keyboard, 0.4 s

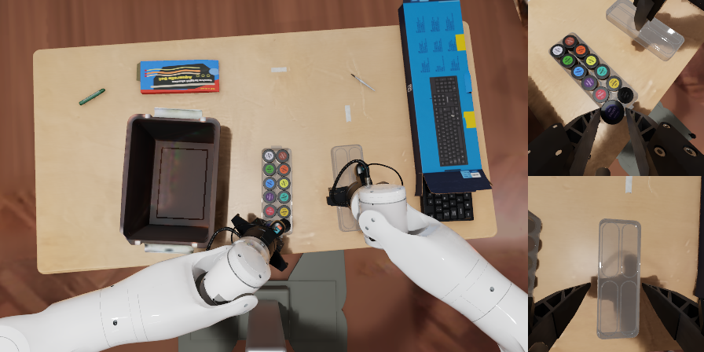R 229 824 32, 6 97 22, 99 -8 12, 82. L 22 791 -55, 26 93 26, 71 0 -70, 33. Camera 875, 1 100 9, 100 -1 0

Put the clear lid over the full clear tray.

R> a1 w1 k3 e1 l1 L> x33
